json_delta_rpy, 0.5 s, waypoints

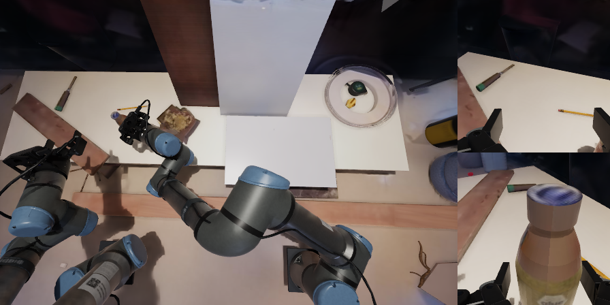R 580 379 115, 41 81 -42, 89 -45 1, 71. L 473 488 263, 84 32 -43, 36 -93 0, 87. Camera 310 -87 842, 21 3 -98, 3 -100 -2

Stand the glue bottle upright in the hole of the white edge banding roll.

{"right": {"position": {"x": 0.6, "y": 0.4, "z": 3.1}, "rotation": {"roll": 0.3, "pitch": 0.1, "yaw": -0.2}, "grip": 0.16}, "left": {"position": {"x": 0.1, "y": 0.0, "z": 0.1}, "rotation": {"roll": 0.0, "pitch": 0.0, "yaw": -0.5}}}
